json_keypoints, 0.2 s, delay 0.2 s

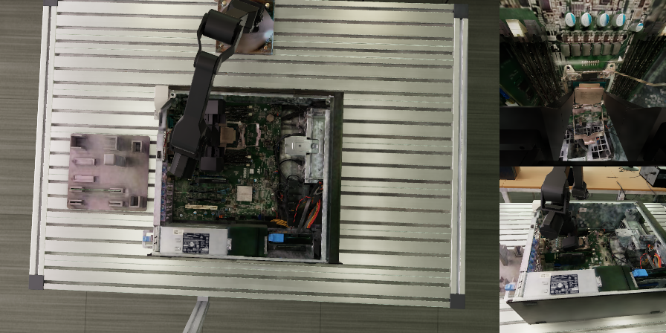R 317 -80 42, -7 36 -93, -99 10 11, 42. Camera 467 -20 1399, -5 0 -100, 6 100 0
{"arm": {"points": [325.5, -123.7, 153.7, 347.8, -82.9, 38.8, 286.5, -77.0, 45.7]}}

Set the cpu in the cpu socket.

{"arm": {"points": [324.9, -123.1, 153.8, 353.7, -83.0, 38.1, 279.5, -75.8, 46.5]}}
